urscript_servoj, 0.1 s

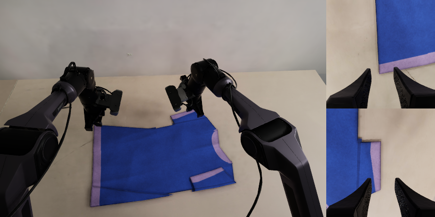R joints 15 142 -128 2 67 -87, 508 -87 64, 22 10 -97, 92 30 24, 37. L joints -11 126 -103 0 67 89, 455 235 67, 6 -1 -100, -99 11 -6, 37. Camera 9 28 704, 60 -3 -80, -5 -100 0
servoj([0.2627, 2.4725, -2.2398, 0.0417, 1.1700, -1.5211]) # right
rq_move(160) # right
servoj([-0.1868, 2.2045, -1.7962, 0.0031, 1.1707, 1.5461]) # left
rq_move(160) # left

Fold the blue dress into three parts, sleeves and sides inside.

servoj([0.2656, 2.5316, -2.2636, 0.0372, 1.1429, -1.5101]) # right
rq_move(158) # right
servoj([-0.1816, 2.2767, -1.8226, 0.0049, 1.1525, 1.5596]) # left
rq_move(159) # left
